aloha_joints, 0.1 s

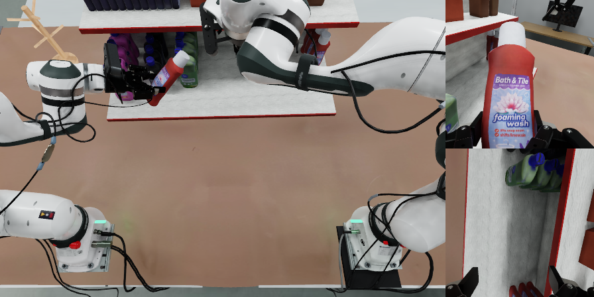R joints 33 13 22 -91 -31 115 -34, 495 -30 412, 46 -2 -89, 88 15 46, 89. L joints -7 -17 -12 -151 -95 127 116, 428 219 305, 21 -88 -42, -93 -31 19, 63. Camera -94 15 1044, 36 0 -93, 0 -100 0
[-0.117, -0.304, -0.204, -2.638, -1.657, 2.215, 2.030, 0.71, 0.570, 0.219, 0.382, -1.581, -0.533, 2.002, -0.590, 1.00]

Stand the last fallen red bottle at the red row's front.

[-0.144, -0.104, -0.248, -2.473, -1.742, 2.259, 2.178, 0.26, 0.604, 0.429, 0.391, -1.353, -0.569, 1.929, -0.694, 1.00]
